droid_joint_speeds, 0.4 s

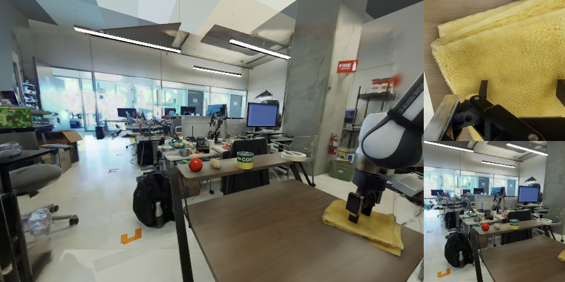R joints -10 47 -5 -113 5 163 -19, 567 -160 16, 2 -3 -100, -1 100 -3, 80. Camera 364 476 340, 90 -40 -18, -40 -92 3

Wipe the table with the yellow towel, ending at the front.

[0.18, -0.35, 0.02, -0.15, 0.01, -0.08, 0.13, 0.10]
